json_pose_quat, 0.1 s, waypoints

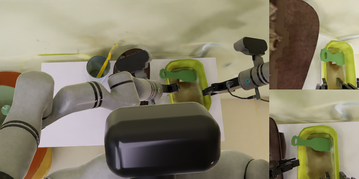R 291 -235 61, 5 54 -84, 8 -84 -53, 28. L 302 -109 69, 20 -45 -87, 8 -88 47, 29. Camera 5 27 1127, 28 -2 -96, -9 -100 0
{"right": {"position": [0.291, -0.235, 0.061], "rotation": [0.280, -0.959, -0.034, -0.033], "gripper": 0.028}, "left": {"position": [0.302, -0.109, 0.069], "rotation": [0.237, 0.966, 0.061, 0.087], "gripper": 0.029}}

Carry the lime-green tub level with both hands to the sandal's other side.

{"right": {"position": [0.288, -0.257, 0.108], "rotation": [0.272, -0.961, -0.032, -0.032], "gripper": 0.048}, "left": {"position": [0.302, -0.089, 0.115], "rotation": [0.229, 0.967, 0.064, 0.092], "gripper": 0.048}}
